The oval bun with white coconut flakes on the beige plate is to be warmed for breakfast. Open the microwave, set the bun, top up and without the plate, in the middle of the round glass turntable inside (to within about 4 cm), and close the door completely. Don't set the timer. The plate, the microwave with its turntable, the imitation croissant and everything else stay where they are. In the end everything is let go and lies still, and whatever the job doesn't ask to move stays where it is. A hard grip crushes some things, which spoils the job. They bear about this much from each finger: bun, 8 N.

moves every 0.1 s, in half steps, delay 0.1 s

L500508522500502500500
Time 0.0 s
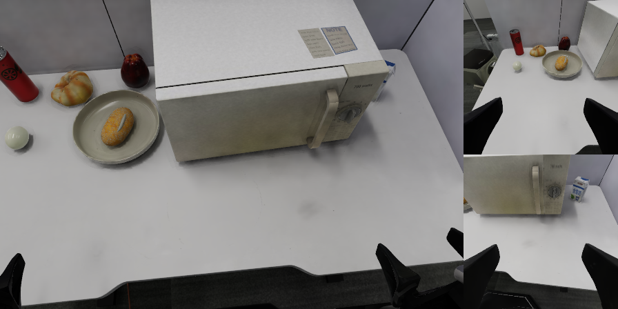C562 R563614278481551584598504520100 L413610270491548587600505508100

L501516544498504500500
L503524568498506500500
L508526581498508500500
L508526587500508500500
L506516563
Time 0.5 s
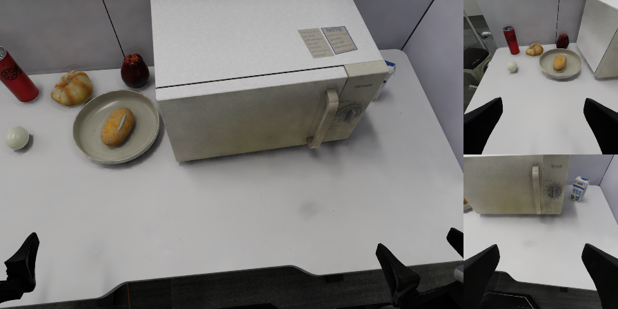C562 R563614278481551584598504520100 L414615281494550586600505505100

L510516563502506498500
L511520569500506500500
L514528581498508500500
L512518561500506500500
L514518561502508500500
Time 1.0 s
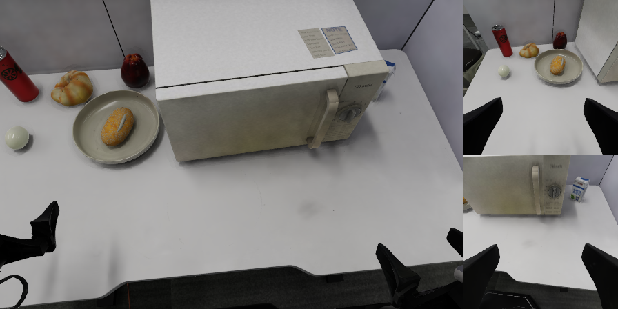C562 R563614278481551584598504520100 L416620294497552585600505501100

L515524567500508498500
L519530579500510500500
L514520559502508500500
L516518561502508498500
L517522569502508496500
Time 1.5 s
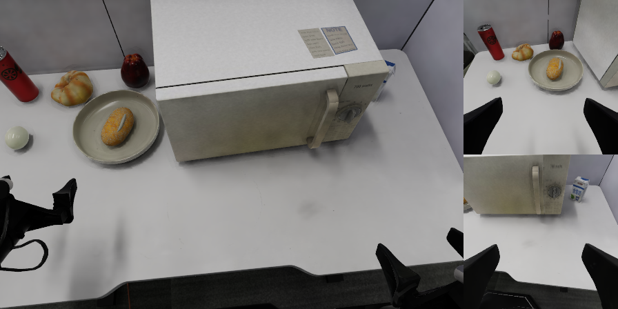C562 R563614278481551584598504520100 L417626307500554584600506497100

L518526581502510496500
L514514563504508496500
L514514565504512496500
L511522571502512496500
L514528581502512496500
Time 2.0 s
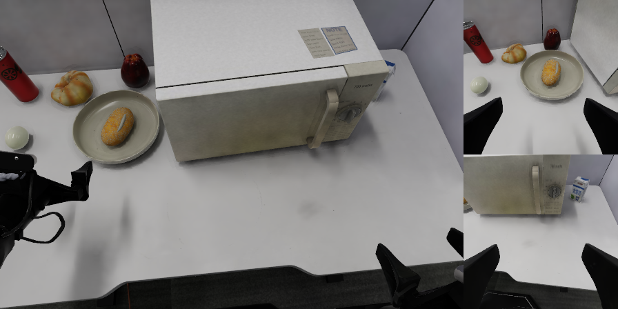C562 R563614278481551584598504520100 L420633319505555583600504491100

L512520561504510496500
L510520561504510496500
L509528569502512496500
L513532575502512496500
L510524559502510496500
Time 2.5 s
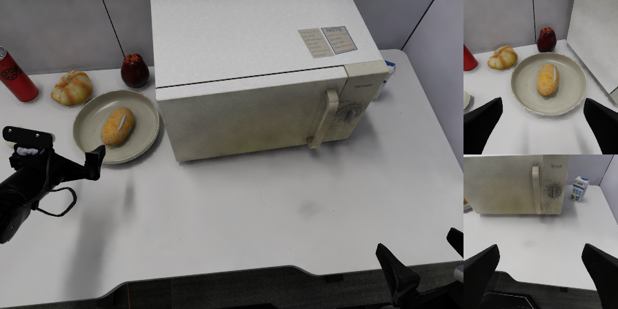C562 R563614278481551584598504520100 L421640333512556582599502484100

L509522549502508496500
L507522543502508496500
L509522539502508496500
L510518535502508496500
L508512529502506496500
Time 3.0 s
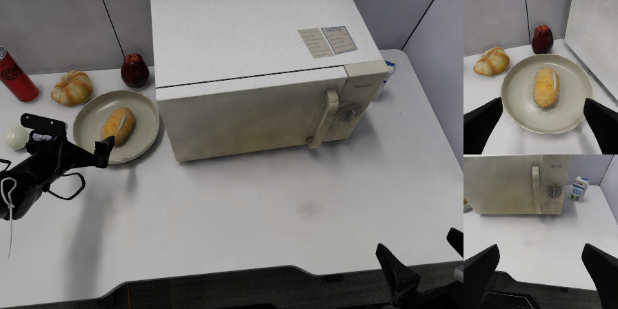C562 R563614278481551584598504520100 L422646342517556581598501479100

L506510524502504498500
L506508523502504498500
L505508520
L505508520502504498500
L505508520502504498500
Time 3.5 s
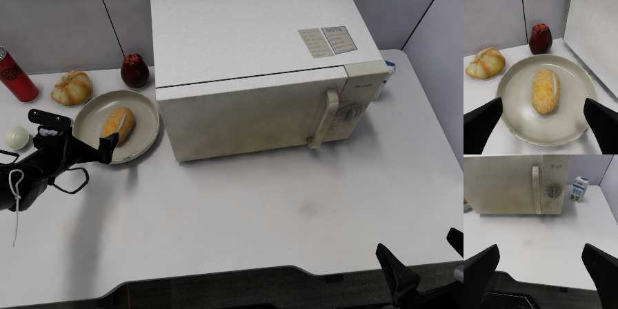C562 R563614278481551584598504520100 L423648345520556581597500477100

L505504516
L503500510
L504498506
L504498506
L504498506
L504498506
L504498504
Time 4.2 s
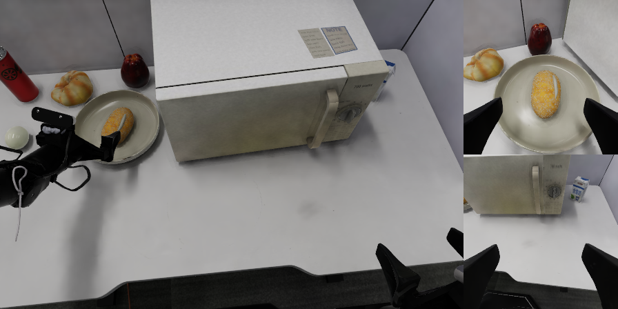C562 R563614278481551584598504520100 L423649347521556581597500475100

L502498502
hold
hold
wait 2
L509522521498504500500
L515544539494508502500
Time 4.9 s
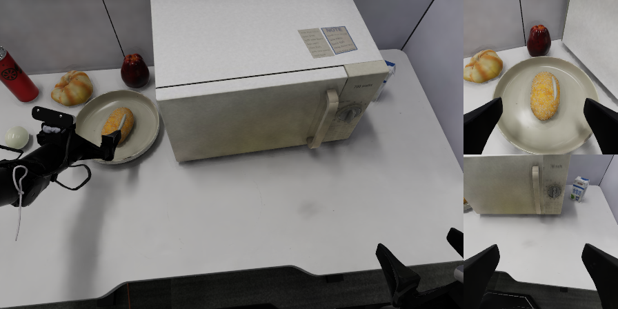C562 R563614278481551584598504520100 L424649348521555581597499475100

L517548541492510501500
L521552542494508502495
L525558544494506502495
L523556542496504502495
L517548539498502502495
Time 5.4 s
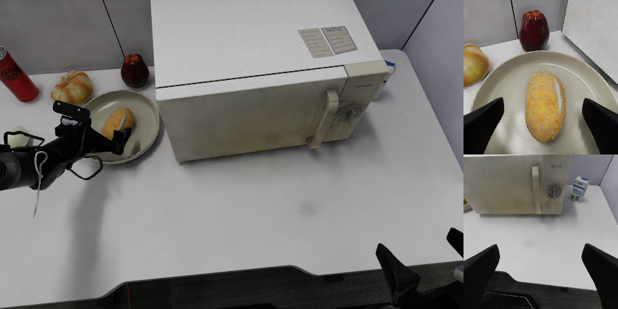C562 R563614278481551584598504520100 L427660357525558577595498470096

L510528523500500502495
L507510511500500502495
L506500504502500500495
L504498502502500500495
L504498500500500500495
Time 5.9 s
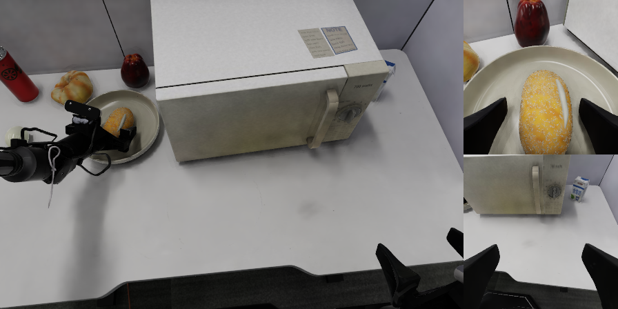C562 R563614278481551584598504520100 L428665361525559577595498470087

L504498500500500502495
L504500500500500502495
L502498500500500502495
L498500500500500500495
L498500500500500500495
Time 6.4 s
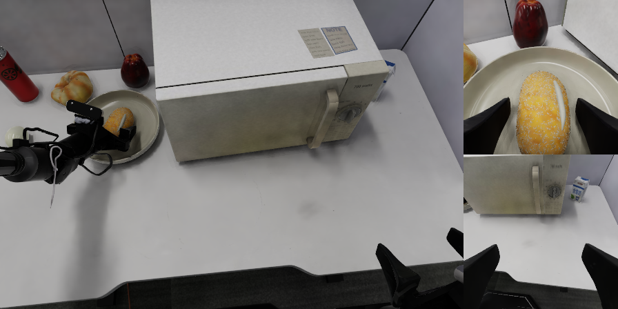C562 R563614278481551584598504520100 L429665361525559577595499469079

L498500500500500500495
L498500500500500500495
L498500500500500500495
L498500500500500500495
L498500500500500500495
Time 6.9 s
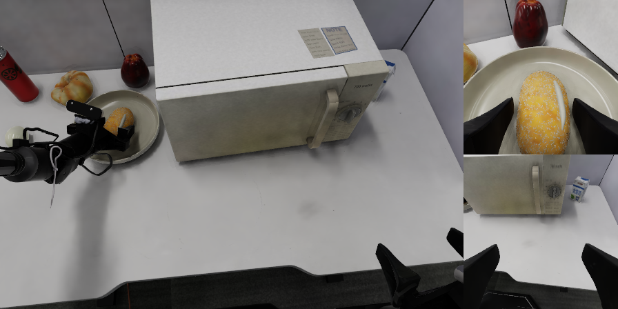C562 R563614278481551584598504520100 L429665361525559577595499469071

L498500500500500500495
L500500500500500500495
L500500500500500500495
L500500500500500500495
L500500500500500500495
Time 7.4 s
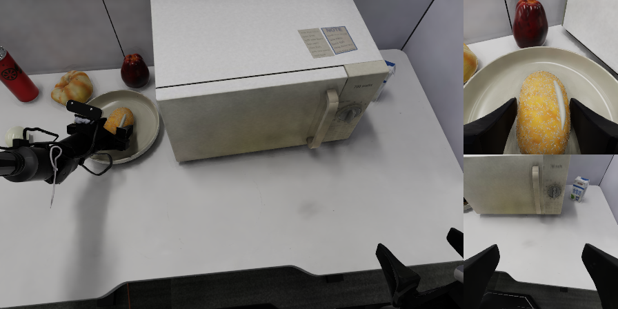C562 R563614278481551584598504520100 L429665361525559577595499469062

L500500500500500500495
L500500500500500500495
L500500500500500500495
hold
hold
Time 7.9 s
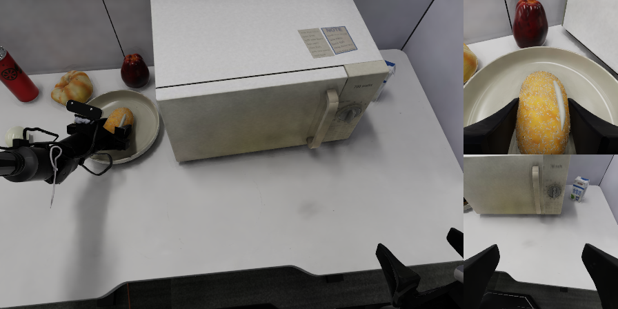C562 R563614278481551584598504520100 L429665361525559577595499469055

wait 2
L500488498
L500476498
L497454492
L495434486
L494430474
L489434463
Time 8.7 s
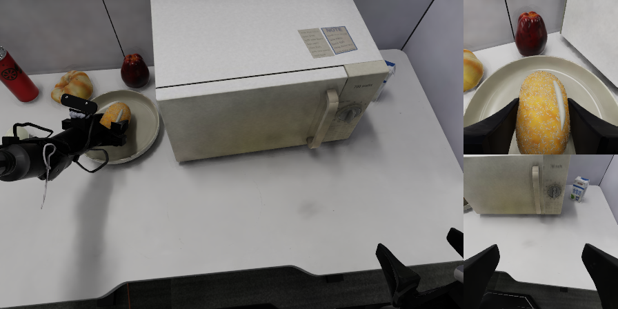C562 R563614278481551584598504520100 L428658360525559577595499469054

L492460469
L495480482
L497494492
L498498494
L498496494
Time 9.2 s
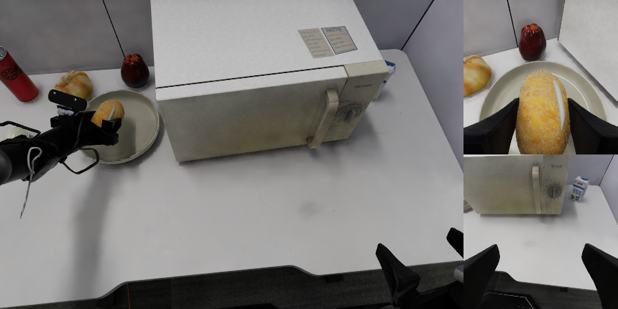C562 R563614278481551584598504520100 L427652357526559577595499469054

L498496496
L500496498
hold
hold
hold
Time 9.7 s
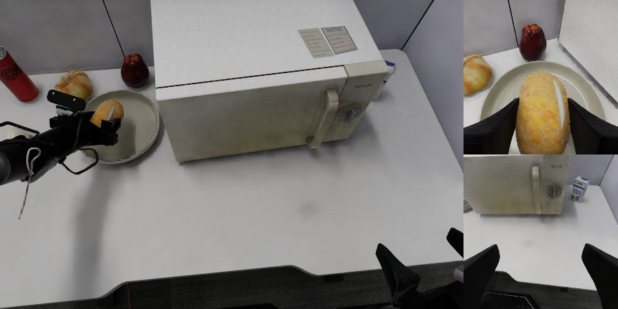C562 R563614278481551584598504520100 L427651356525559577595499469054

hold
R493508518502494498500 L507496480500508502500
R488514535502486498500 L515490463502516502500
R474524552504478494500 L530488442504526502500
R465528564504476494500 L543486433506532500500
R464528562505478492500 L546486437506532500500
R456526557507478492500 L551490435504534500500
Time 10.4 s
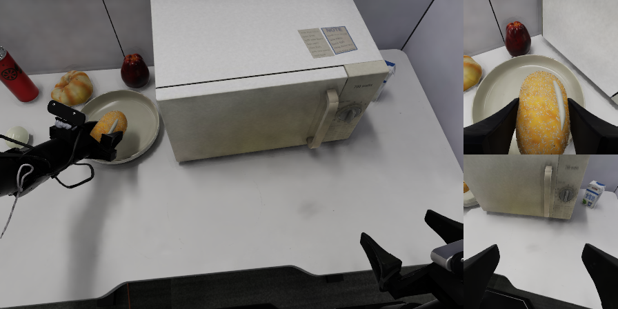C562 R558618285471550582595502533100 L431650346534559573590501457054

R450528555509478493500 L553494433504536500500
R451526549509478493500 L550496437502534498500
R443526542509476493500 L554500438502534498500
R437526538507474490500 L559500436502534498500
R442524532507476492500 L554502442500532498500
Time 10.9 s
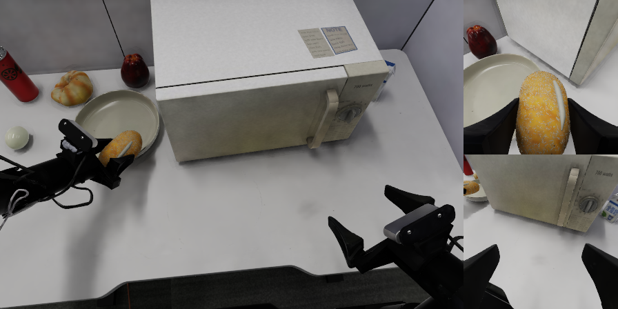C562 R548623295460548578588497547100 L440649333550558564578502438054

R438526528507476492500 L562504442500536498500
R434528523507474492500 L568506441502540498500
R441526518507476492500 L564504446502536496500
R439528516507472492500 L568506449502536496500
R435532514505470492500 L574508449500538496500
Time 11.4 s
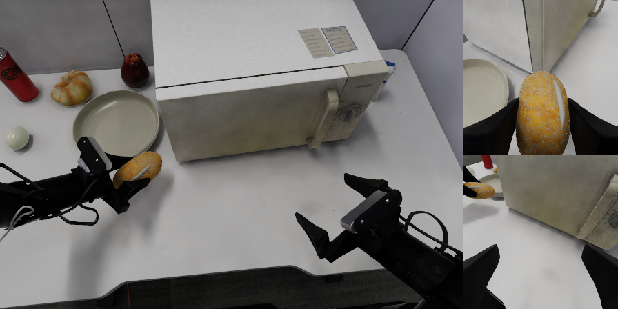C562 R536629300450548572579492561100 L451650322563558551563500422054

R441530510504472494500 L567508455500534498500
R443530506500470496500 L572514451498536498500
R442534504498466498500 L576520449498538498500
R450530501496470498500 L567520455498536496500
R450526501498468498500 L569518457498536496500
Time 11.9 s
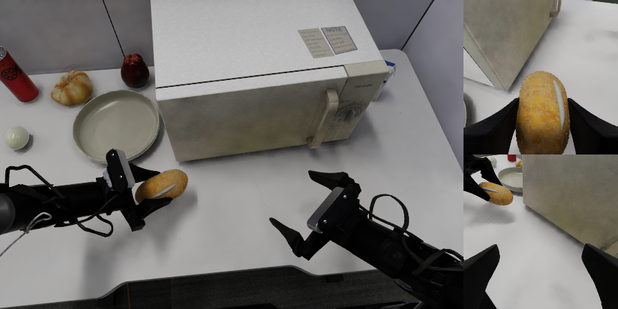C562 R524635302438549561564487576100 L464652313574558535543500410054

R452524505498468500500 L573518459498538496500
R460520505498474502500 L565518464500534496500
R460520501496470502500 L565524460500536496500
R460524501494468502500 L567528459500538496500
R466518502496472502500 L559524464500534496500
